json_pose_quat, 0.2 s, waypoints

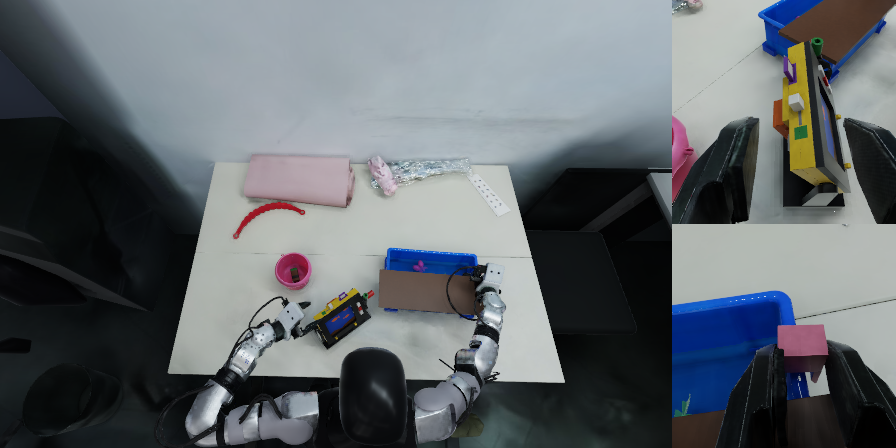R 412 -383 103, 85 -12 -52, -16 -99 -3, 24. L 238 133 206, 55 -72 -43, -79 -61 0, 50. Camera 15 51 1146, 47 3 -88, 4 -100 -1
{"right": {"position": [0.412, -0.383, 0.103], "rotation": [0.026, 0.867, -0.078, 0.491], "gripper": 0.024}, "left": {"position": [0.238, 0.133, 0.206], "rotation": [0.236, 0.759, -0.375, 0.478], "gripper": 0.050}}

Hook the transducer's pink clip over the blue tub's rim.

{"right": {"position": [0.411, -0.381, 0.099], "rotation": [0.030, 0.872, -0.067, 0.484], "gripper": 0.000}, "left": {"position": [0.237, 0.133, 0.206], "rotation": [0.237, 0.759, -0.374, 0.477]}}
